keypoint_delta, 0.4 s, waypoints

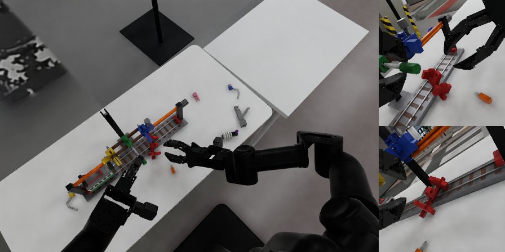R -97 944 289, -85 43 29, 11 70 -71, 31. L -193 874 227, 16 60 78, -51 73 -46, 16. Camera 1053, 0 92 39, 100 0 0

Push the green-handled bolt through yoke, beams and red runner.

R494521545500549440505504425 L500500500508488508491512493
